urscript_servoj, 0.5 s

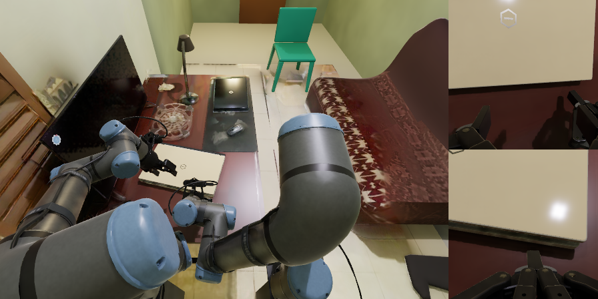R joints -8 -103 -139 -25 55 84, 329 79 37, 57 -3 -82, -5 -100 0, 0. L joints -64 -77 -132 -67 70 38, 385 210 146, 7 -36 -93, -21 -92 34, 87. Camera -94 -40 906, 63 1 -78, 1 -100 -1
servoj([-0.1312, -1.7910, -2.4322, -0.4319, 0.9670, 1.4624]) # right
rq_move(255) # right
servoj([-1.1104, -1.3486, -2.3067, -1.1654, 1.2155, 0.6675]) # left
rq_move(2) # left

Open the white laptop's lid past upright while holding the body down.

servoj([-0.1765, -1.8567, -2.4248, -0.3523, 0.9581, 1.4169]) # right
rq_move(0) # left
